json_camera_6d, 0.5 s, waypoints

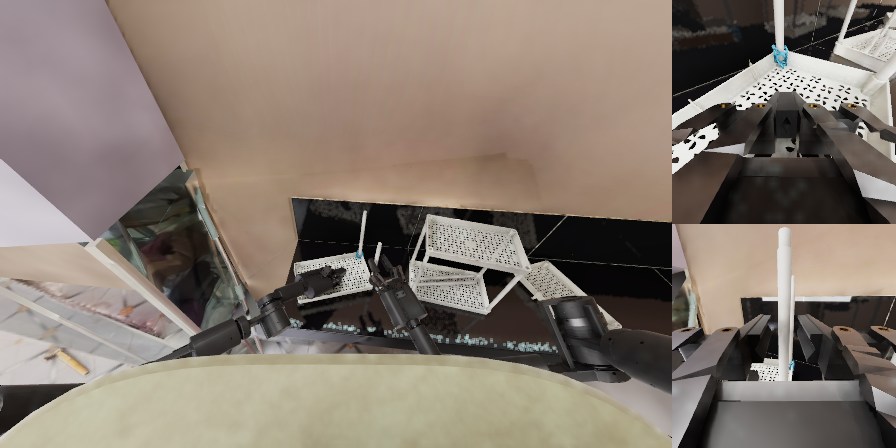R 135 121 740, -35 -71 61, 94 -25 24, 30. L 22 189 899, 63 -8 77, 69 51 -51, 0. Base. Camera 820, 0 -71 -71
{"right": {"position": [0.135, 0.121, 0.740], "rotation": [0.019, -0.658, -0.753, 0.938, -0.249, 0.241], "gripper": 0.030}, "left": {"position": [0.022, 0.189, 0.899], "rotation": [0.356, -0.856, -0.375, 0.689, 0.511, -0.513], "gripper": 0.000}, "base": [0.000, 0.000, 0.000]}

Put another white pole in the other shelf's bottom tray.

{"right": {"position": [0.131, 0.116, 0.745], "rotation": [0.021, -0.662, -0.750, 0.938, -0.247, 0.244], "gripper": 0.000}, "left": {"position": [0.020, 0.193, 0.900], "rotation": [0.373, -0.861, -0.347, 0.695, 0.506, -0.510], "gripper": 0.000}, "base": [0.000, 0.000, 0.000]}
